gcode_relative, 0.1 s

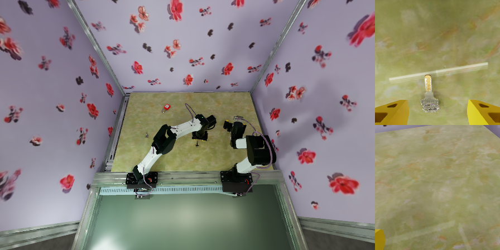R 369 -343 74, 87 -24 -44, -26 -96 0, 94. L 257 -78 50, 1 0 -100, -16 -99 0, 46. Camera -153 10 973, 49 0 -87, -2 -100 0

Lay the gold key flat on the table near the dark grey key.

T2 G91 G1 X0.0 Y0.0 Z0.0 A0.0 B-0.1 C0.1 S45.9
